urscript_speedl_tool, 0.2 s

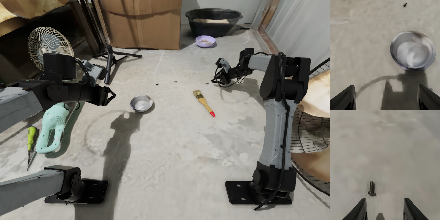R 292 501 659, -63 64 44, 52 -8 85, 37. L -242 372 401, 28 67 69, 92 1 -38, 62. Camera 545, -1 77 64, 100 1 0

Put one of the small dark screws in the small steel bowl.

speedl(in_tool([-0.002, 0.002, 0.022, 0.00, 0.00, 0.00]), a=5) # right
rq_move(159) # right
speedl(in_tool([0.000, 0.000, 0.000, 0.00, 0.00, 0.00]), a=5) # left
rq_move(93) # left
